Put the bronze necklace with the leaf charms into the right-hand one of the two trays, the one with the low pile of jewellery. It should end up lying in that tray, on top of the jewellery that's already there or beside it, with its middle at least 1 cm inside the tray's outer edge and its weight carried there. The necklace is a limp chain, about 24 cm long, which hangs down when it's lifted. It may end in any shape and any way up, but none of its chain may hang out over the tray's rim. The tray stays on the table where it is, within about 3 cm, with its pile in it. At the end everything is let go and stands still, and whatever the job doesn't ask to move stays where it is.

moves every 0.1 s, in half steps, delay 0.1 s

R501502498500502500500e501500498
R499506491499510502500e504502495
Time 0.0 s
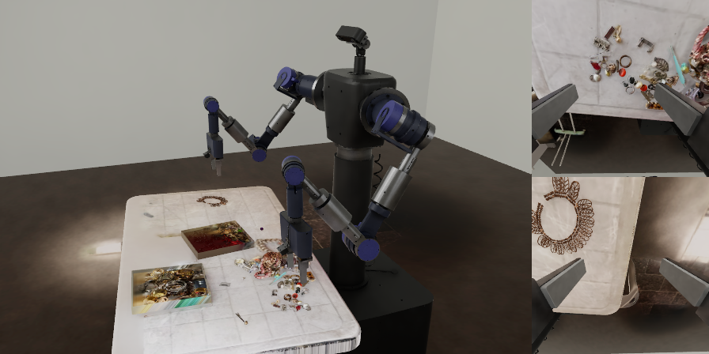C520 R439697803502600501467500594090e489681829 L522697575504600500466502594090e576682589

R500510483499518502500e506504489 L503500497
R501514475500524500500e509506482
R501518468500532500500e510506478
R501520462499536502500e513508475
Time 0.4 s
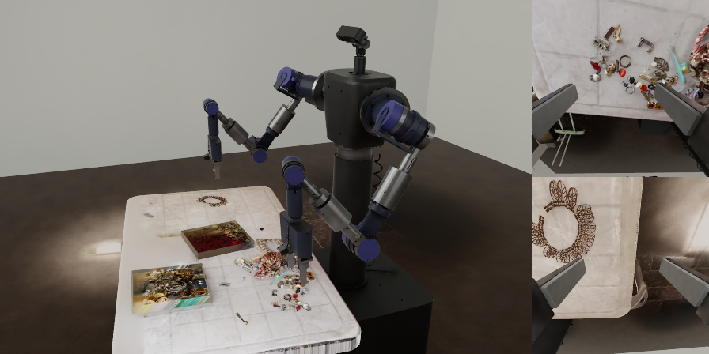C520 R439700797502600501489499599090e491682826 L522697575504600500466502594090e576682589

R502520458499540502500e514508473
R503522456502542501500e515506471
R504522455502542501500e515506471
R504520455499542502500e517506472
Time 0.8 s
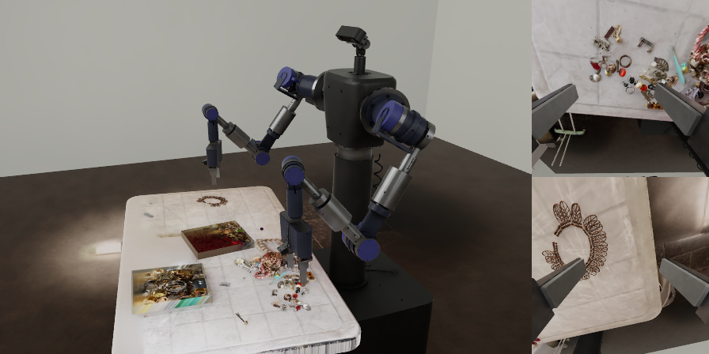C520 R440704789502600501518498598090e493683821 L522697575504600500466502594090e576682589

R505518457499538504500e519506473
R506518460499536502500e518506475
R507516464499532502500e515504478
R505512470499526502500e511504483
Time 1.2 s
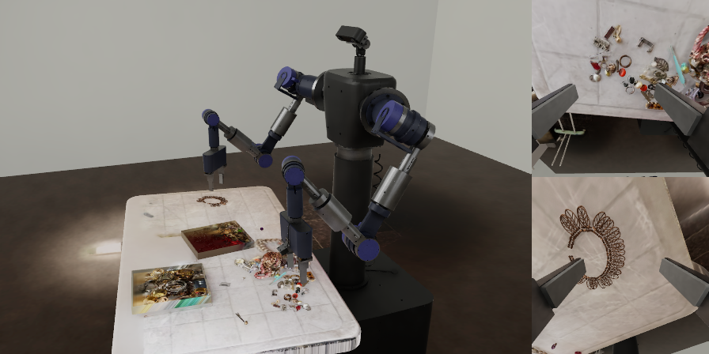C520 R441708780501600501547499588090e496684815 L522697575504600500466502594090e576682589

R504508478499520502500e507502486
R501504485499510502500e505502491
R500502494e501500496
hold
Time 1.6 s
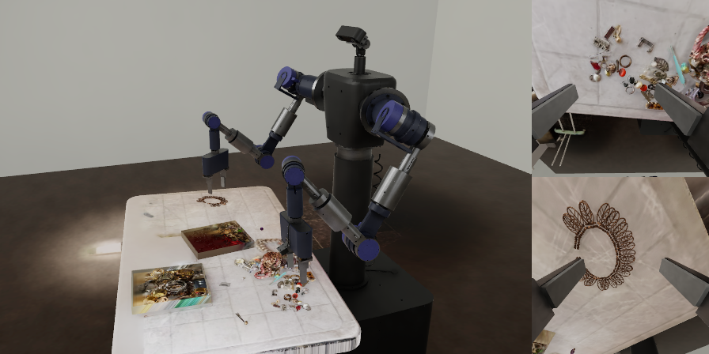C520 R441709777500600501553499585090e499685814 L522697575504600500466502594090e576682589

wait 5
R504514501e511504504
R511542504500504500500e534514512
R517548506e539514514
R511526504e521508508
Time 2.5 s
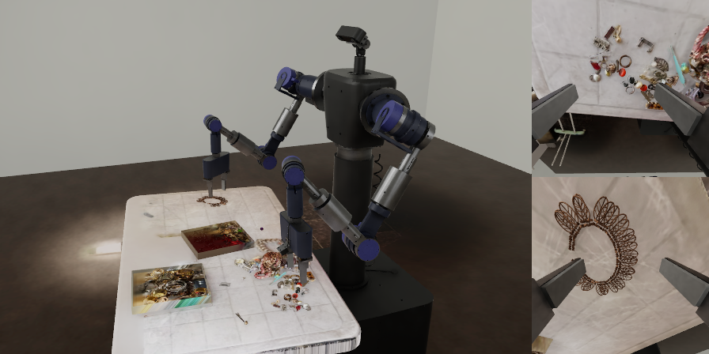C520 R443716778500600501554499584090e502686815 L522697575504600500466502594090e576682589

R504506501
hold
hold
hold
R500502500500500500468
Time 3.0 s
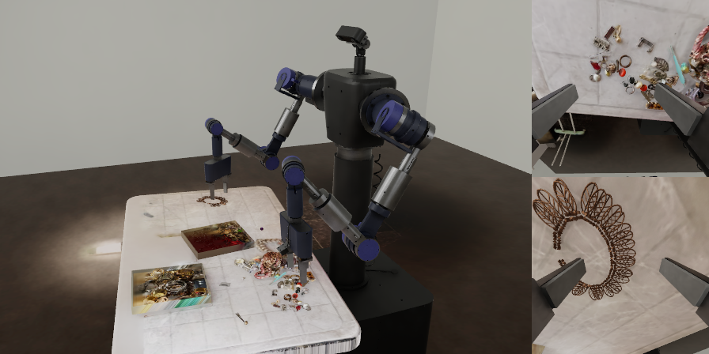C520 R444717778500600501554499584081e504687816 L522697575504600500466502594090e576682589

R500504500500500500468
R500504500500500500486
R500506500
R500506500
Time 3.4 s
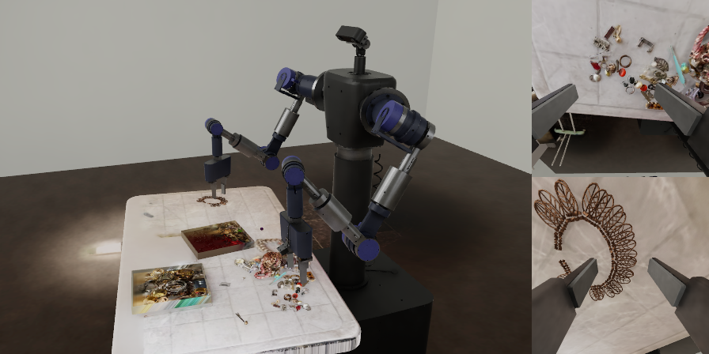C520 R443717778500600500554500584060e504687816 L522697575504600500466502594090e576682589

R500506500
R500506500
R500504500
R500504500
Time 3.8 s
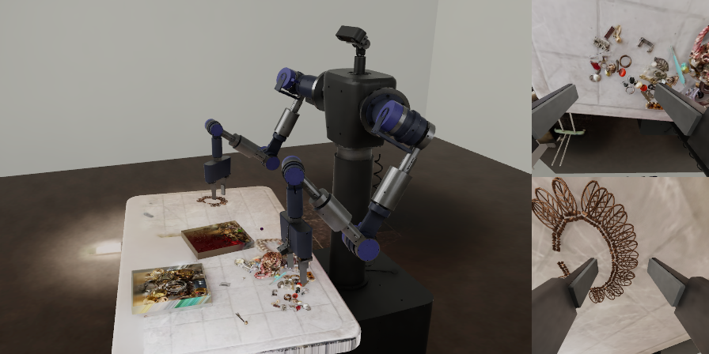C520 R443718778500600500554500584060e504687816 L522697575504600500466502594090e576682589

R500506500
R500506500
R500506500
R499506502
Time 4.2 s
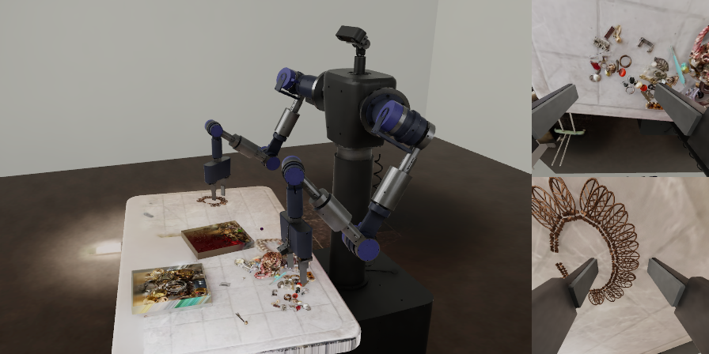C520 R443719778500600500554500584060e505687816 L522697575504600500466502594090e576682589

R500500500
R500500500
R500500500
R500498500
hold
R502500501500500500460
R502500501500500500460
R499500502500500500460
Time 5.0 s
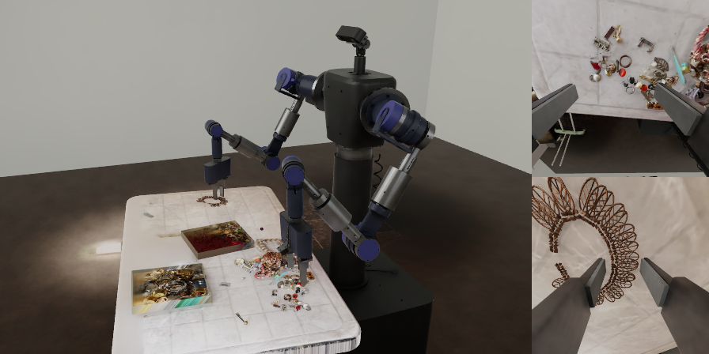C520 R443718777499600500554500584019e505687816 L522697575504600500466502594090e576682589

R500502500500500500474
R500500500500500500490
R502500501500500500491
R502500501500500500491
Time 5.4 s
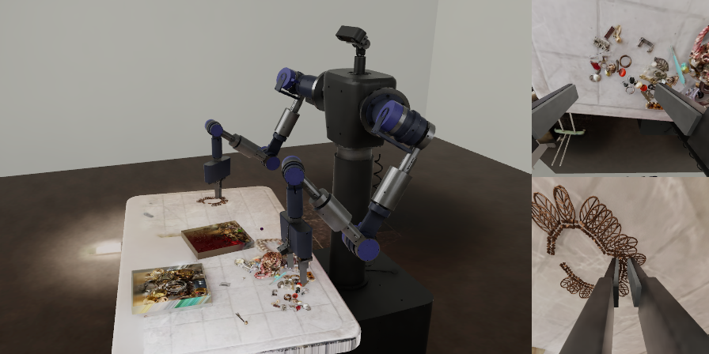C520 R443718777499600500554500584010e504687815 L522697575504600500466502594090e576682589

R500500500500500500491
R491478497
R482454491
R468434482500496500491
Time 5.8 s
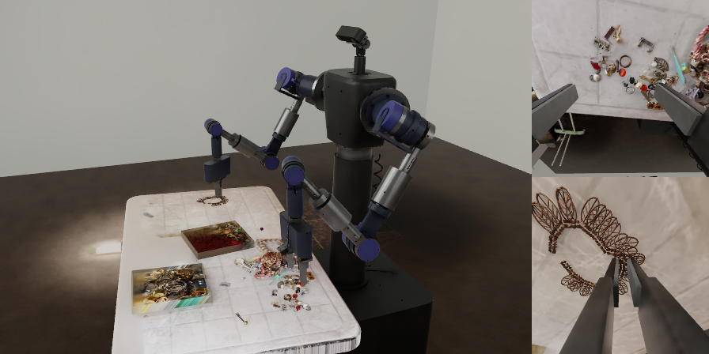C520 R442714777500600500555500584010e500685813 L522697575504600500466502594090e576682589

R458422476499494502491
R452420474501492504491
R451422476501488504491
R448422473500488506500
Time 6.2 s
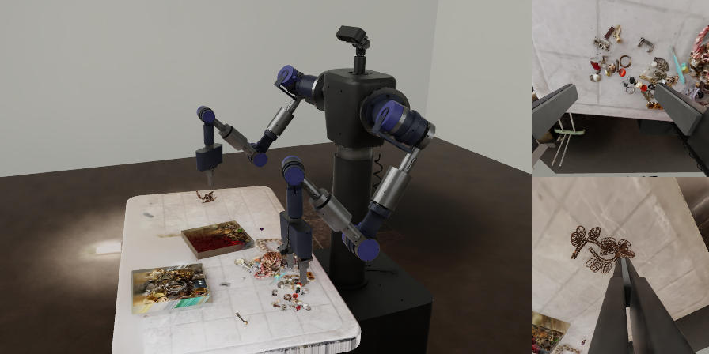C520 R432698772498600501549500587000e486678807 L522697575504600500466502594090e576682589

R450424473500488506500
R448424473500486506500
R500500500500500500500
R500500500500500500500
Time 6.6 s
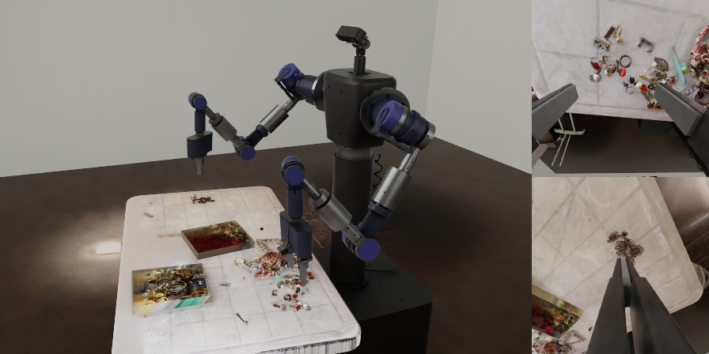C520 R425687768495600501543501590000e475670802 L522697575504600500466502594090e576682589

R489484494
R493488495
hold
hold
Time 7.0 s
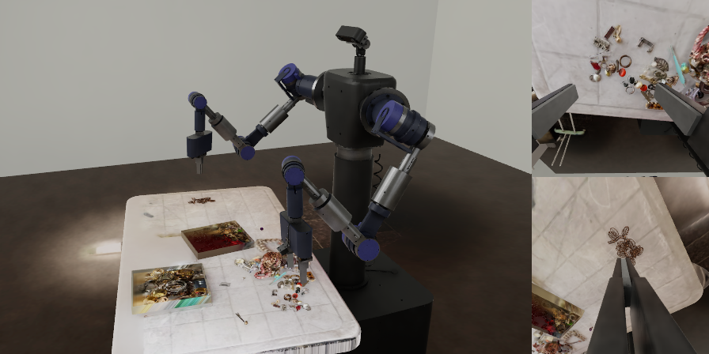C520 R424685767495600500542502591000e475670802 L522697575504600500466502594090e576682589

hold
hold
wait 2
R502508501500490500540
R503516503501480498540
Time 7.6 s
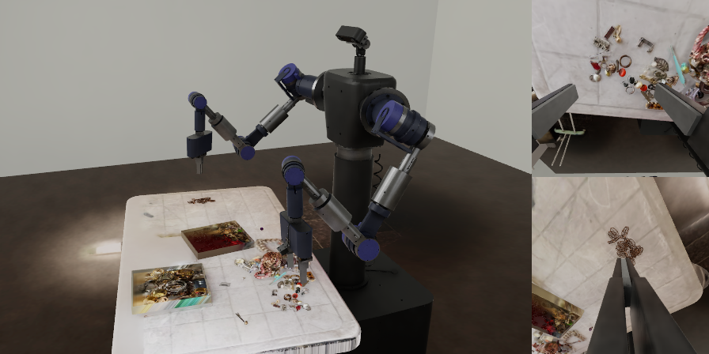C520 R424686767495600500539502592015e475670803 L522697575504600500466502594090e576682589

R504520506501478498540
R506524507501478498540
R506522507501484498538
R506522507500486500518
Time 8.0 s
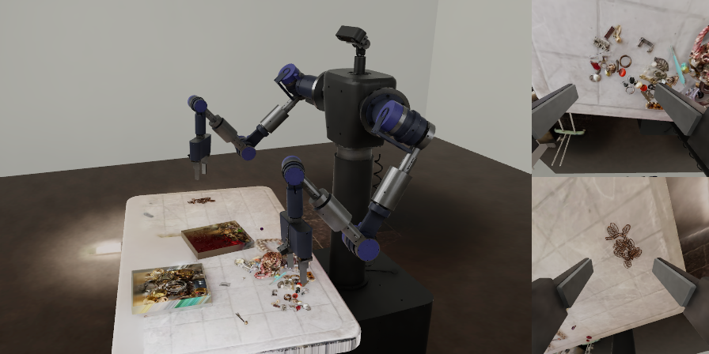C520 R425691769496600500523501597088e476672808 L522697575504600500466502594090e576682589

R505524508500482500500
R507526509501482498500
R506522507501486498500
R506522507501486498500
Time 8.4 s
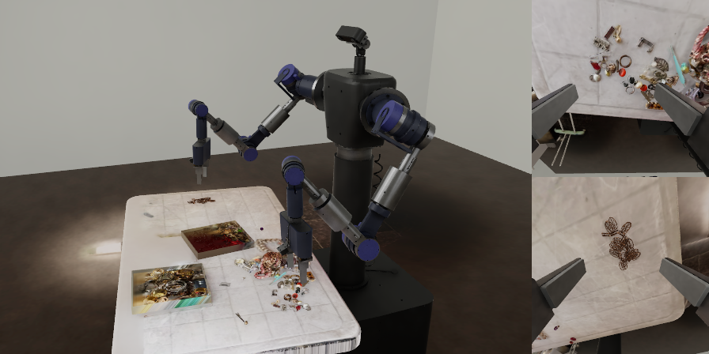C520 R427695770497600500512501599090e478674811 L522697575504600500466502594090e576682589

R506526507500484500500
R506528507500484500500
R506526507503484499500
R504516506503490499500
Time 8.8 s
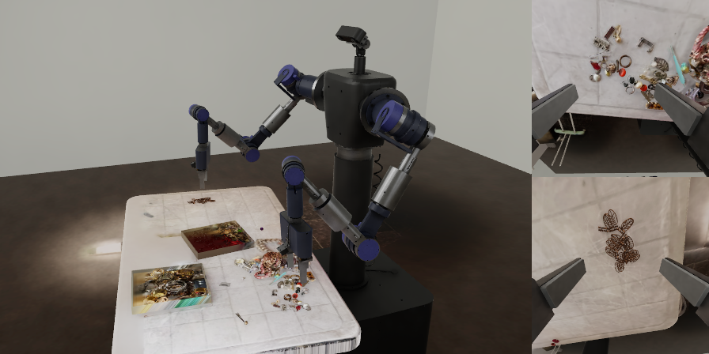C520 R428701771498600500499500600090e481676815 L522697575504600500466502594090e576682589

R503514503500490500500
R503518503500488500500
R503518503501490498500
R503516503501490498500
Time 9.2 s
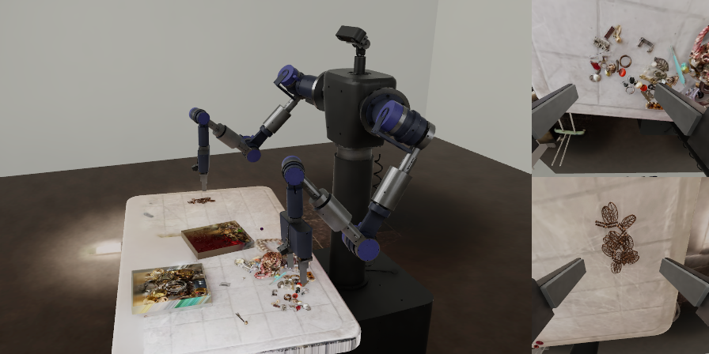C520 R429704772498600500492500600090e482677818 L522697575504600500466502594090e576682589

R501514503500490500500
R501512503500492500500
R501510503500494500500
R501510503500494500500
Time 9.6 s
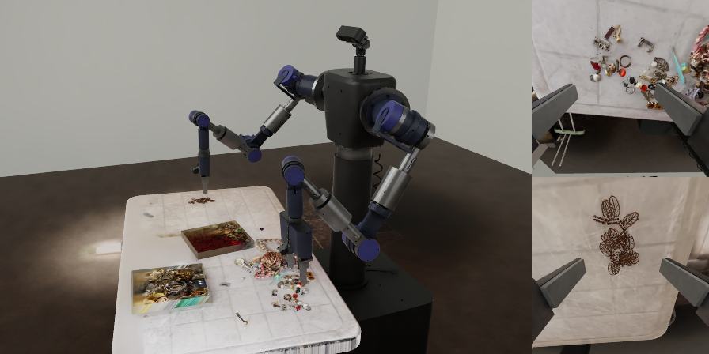C520 R429707773499600500485500599090e482678820 L522697575504600500466502594090e576682589

R501510503500492500500
R502508501500492500500
R502508501501494498500
R502508501501494498500
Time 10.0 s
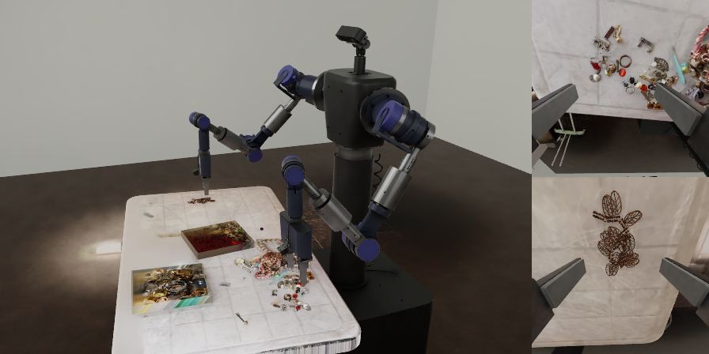C520 R429709773499600500480500598090e483678821 L522697575504600500466502594090e576682589

R499506502500494500500
R499506502
R502506501500496500500
R502504501
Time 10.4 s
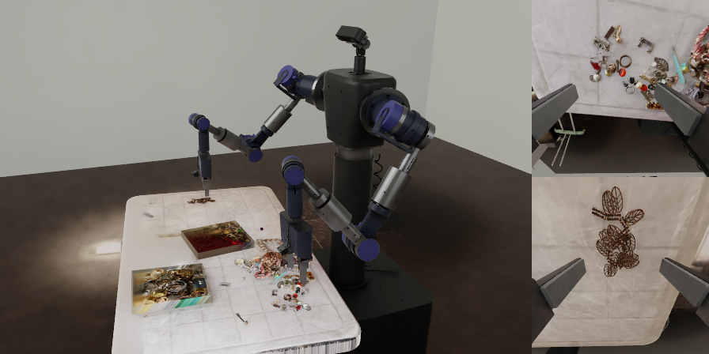C520 R429710773499600500476500597090e483678822 L522697575504600500466502594090e576682589

R499504502500496500500
hold
R500504500500496500500
R501504498500494500500
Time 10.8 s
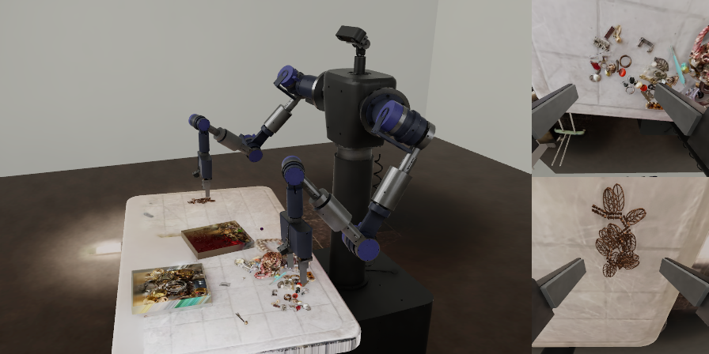C520 R429711773499600500473500596090e483678823 L522697575504600500466502594090e576682589

R500504500500494500500
R499504502
R502504501501496498500
R500504500501494498500
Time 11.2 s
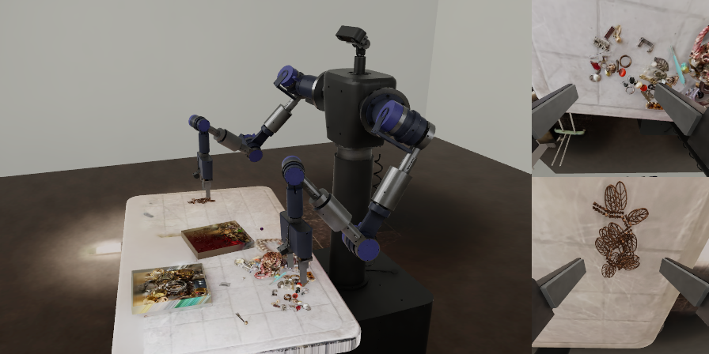C520 R430712773500600500469500595090e483678823 L522697575504600500466502594090e576682589

R500504500500494500500
R500504500500494500500
hold
hold
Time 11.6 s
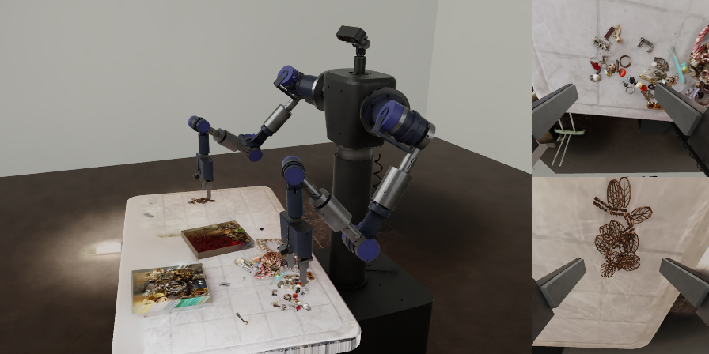C520 R430713773500600500466500594090e483678824 L522697575504600500466502594090e576682589

hold
hold
R500502500500500500492
R500506500500500500492
R500506500
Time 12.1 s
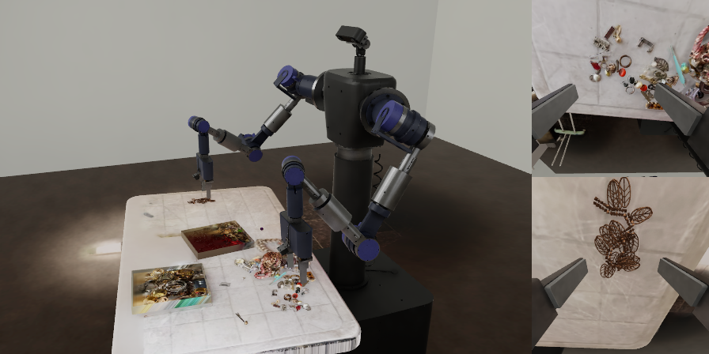C520 R430713773500600500466500594083e483678824 L522697575504600500466502594090e576682589

R500504500
R500504500
R500506500
R500506500
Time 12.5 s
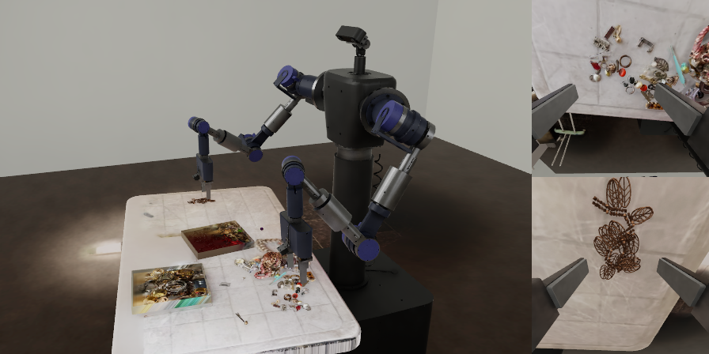C520 R429714773500600500466500594083e484679824 L522697575504600500466502594090e576682589

R500504500
R500504500
R500506500
R502506501
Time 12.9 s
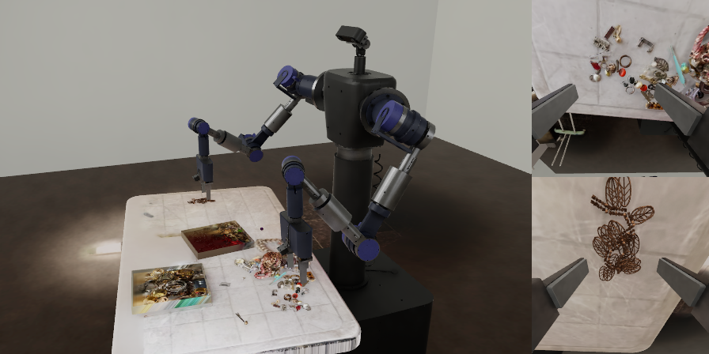C520 R429715774500600500466500594083e484679824 L522697575504600500466502594090e576682589

R502506501
R500506500
R500504500
R500504500
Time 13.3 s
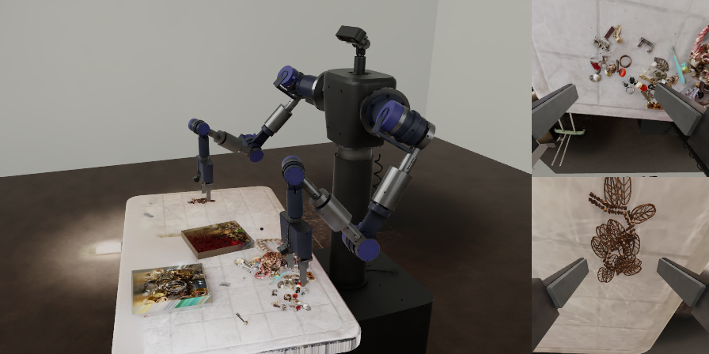C520 R430716774500600500466500594083e484679825 L522697575504600500466502594090e576682589

R500506500
R500506500
R500504500
R500504500
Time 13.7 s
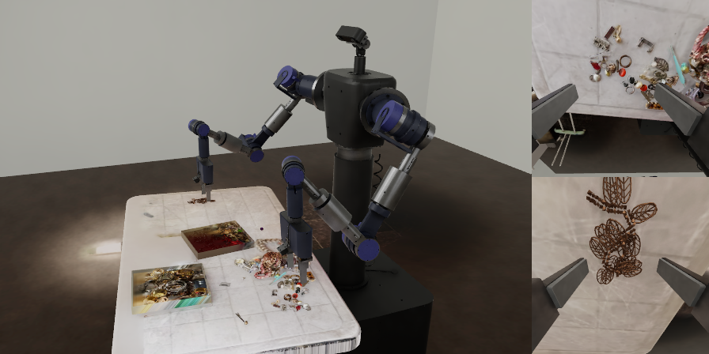C520 R429717774500600500466500594083e485679825 L522697575504600500466502594090e576682589

R500506500
R500506500
R500506500
R500504500
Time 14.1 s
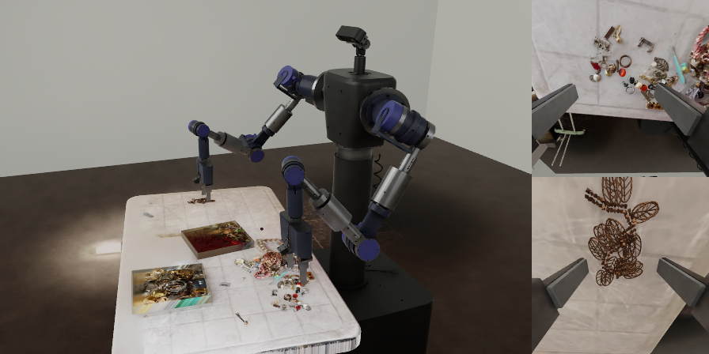C520 R429718774500600500466500594083e485680825 L522697575504600500466502594090e576682589

R500504500
R500506500
R500506500
R500504500
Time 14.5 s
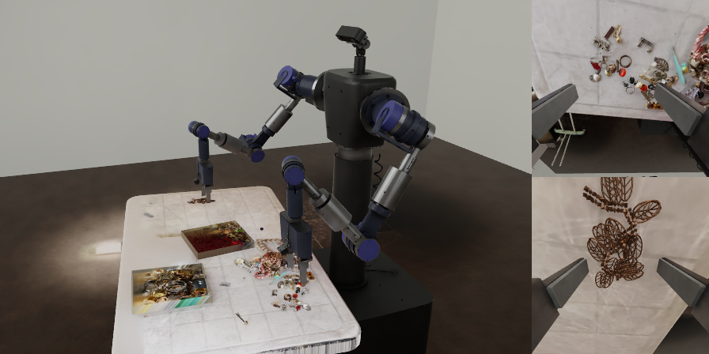C520 R429719774500600500466500594083e485680825 L522697575504600500466502594090e576682589

R500500500
hold
hold
R502498501
R502496501
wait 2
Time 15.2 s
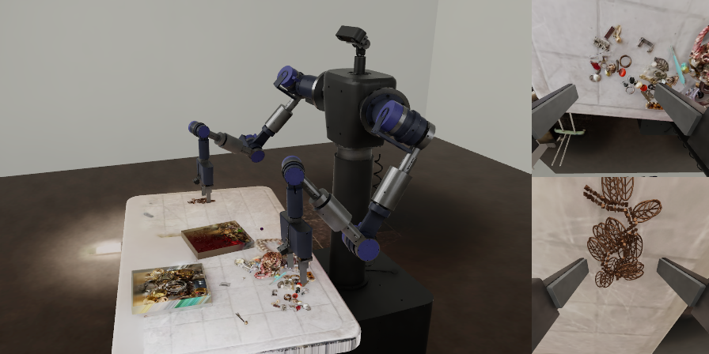C520 R430719774500600500465500594083e486680825 L522697575504600500466502594090e576682589

R500500500500500500460
R500500500500500500460
R500500500500500500460
R500500500500500500460
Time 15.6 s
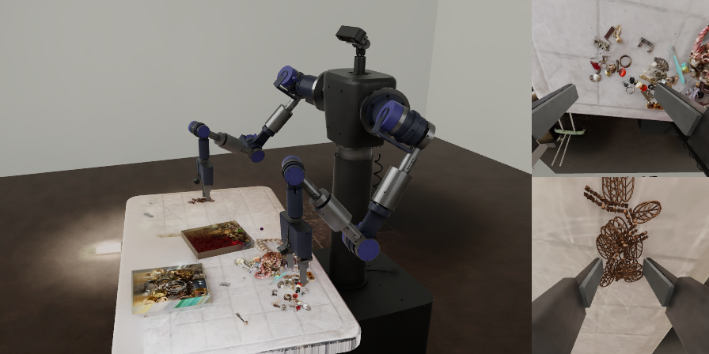C520 R429719774500600500465500594033e486680825 L522697575504600500466502594090e576682589

R500500500500500500467
R500500500500500500483
R499500502500500500491
R500500500500500500491
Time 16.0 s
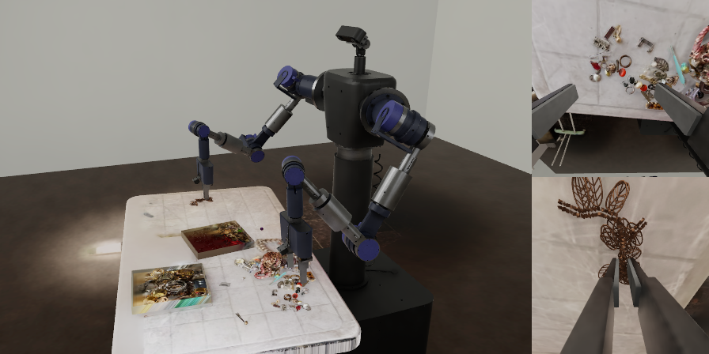C520 R429718773500600500465500594010e485680825 L522697575504600500466502594090e576682589

R502502501500500500491
hold
hold
hold
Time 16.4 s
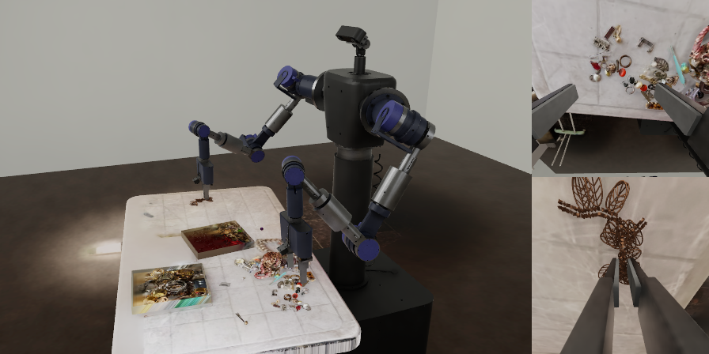C520 R429718773500600500465500594010e486680825 L522697575504600500466502594090e576682589

hold
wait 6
R500490500
R500478500
R499458496
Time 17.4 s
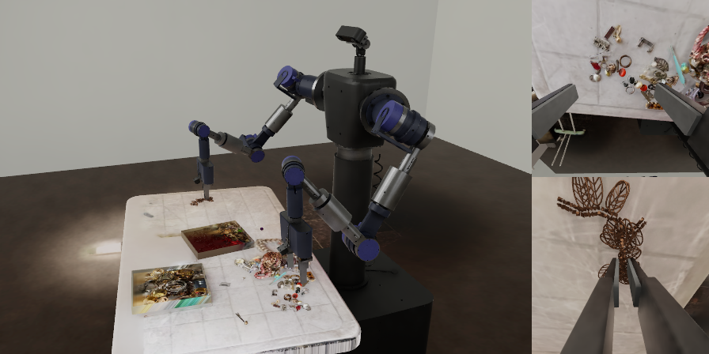C520 R430717774500600500465500594010e484679824 L522697575504600500466502594090e576682589

R500442494
R502428484499498502492
R502418477499496504492
R503416467498494506492
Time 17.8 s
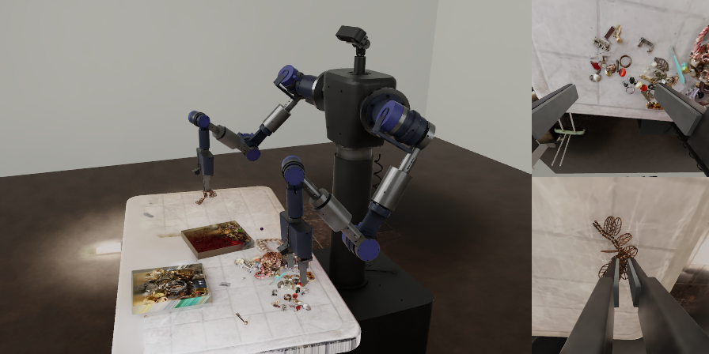C520 R431700770499600500464499593010e478675818 L522697575504600500466502594090e576682589

R504418459495494507492
R506422453495494507492
R508424450498496506492
R506434449499496504492
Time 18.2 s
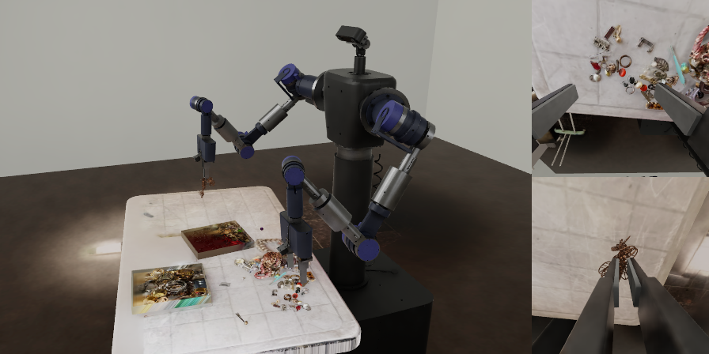C520 R432685762495600498461500592010e472670810 L522697575504600500466502594090e576682589

R506442449498496506492
R504468472
R502492494
hold
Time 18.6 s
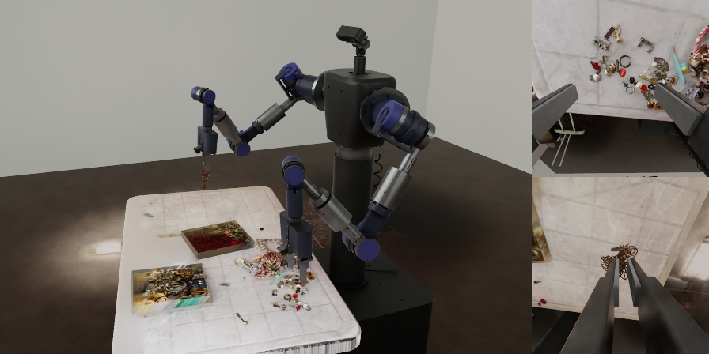C520 R433677755492600496459500591010e469665802 L522697575504600500466502594090e576682589

hold
hold
hold
hold
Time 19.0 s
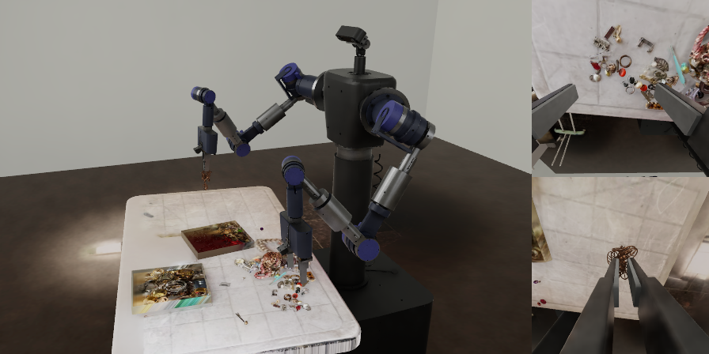C520 R433677755492600496459500591010e469665802 L522697575504600500466502594090e576682589

hold
hold
hold
hold
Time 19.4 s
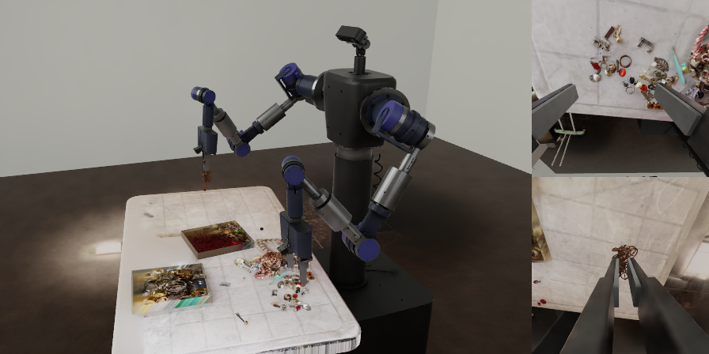C520 R433677755492600497459500591010e469665802 L522697575504600500466502594090e576682589

hold
hold
hold
hold
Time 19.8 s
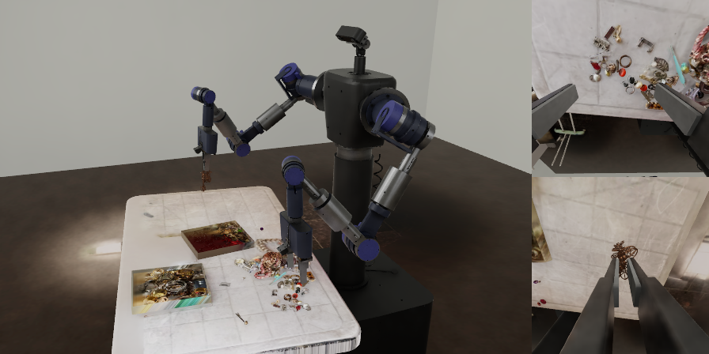C520 R433677755492600497459500591010e469665802 L522697575504600500466502594090e576682589

hold
hold
hold
hold
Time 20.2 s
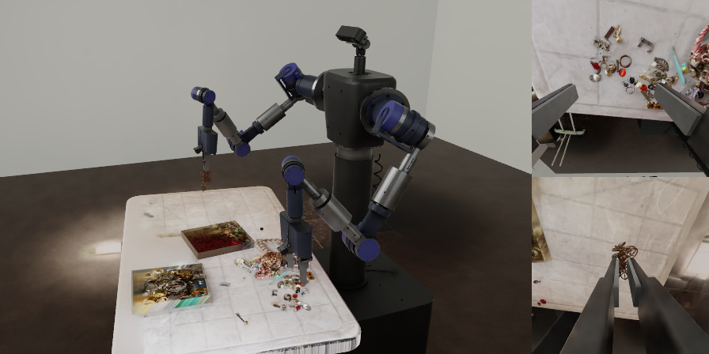C520 R433677755492600497459500591010e469665802 L522697575504600500466502594090e576682589

hold
hold
hold
hold
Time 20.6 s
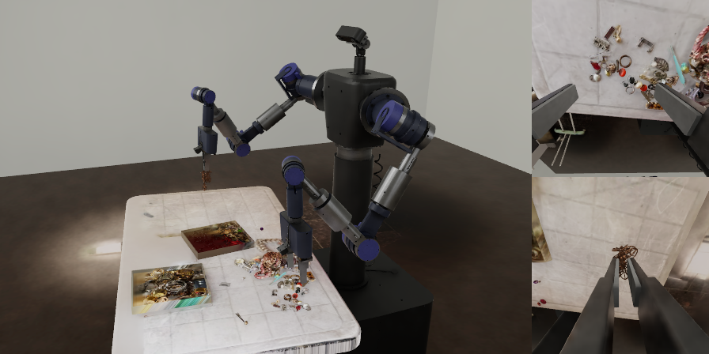C520 R433677755492600497459500591010e469665802 L522697575504600500466502594090e576682589

hold
hold
hold
hold
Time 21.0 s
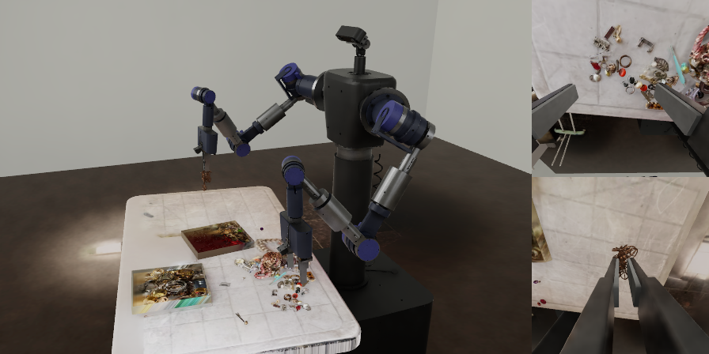C520 R433677755492600497459500591010e469665802 L522697575504600500466502594090e576682589

hold
hold
hold
hold
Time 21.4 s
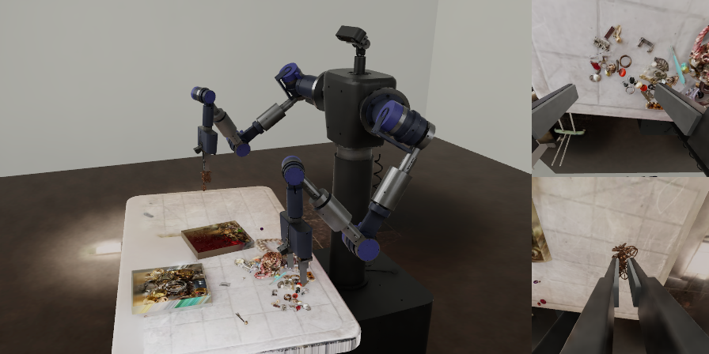C520 R433677755492600497459500591010e469665802 L522697575504600500466502594090e576682589

hold
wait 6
R497502480498500499492e501496485
R493506425494500498492e507490451
R496512360492498497492e518480409
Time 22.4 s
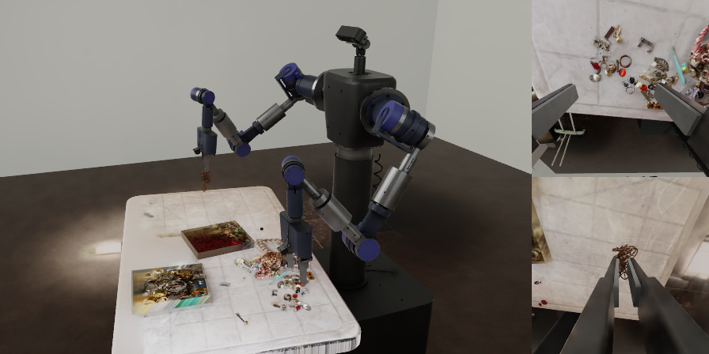C520 R432678749493600495459502591009e471664796 L522697575504600500466502594090e576682589

R504512308491496501492e531468375
R523514279492494504492e543456360
R543510271497490508492e554444358
R560506283500488511492e561438367
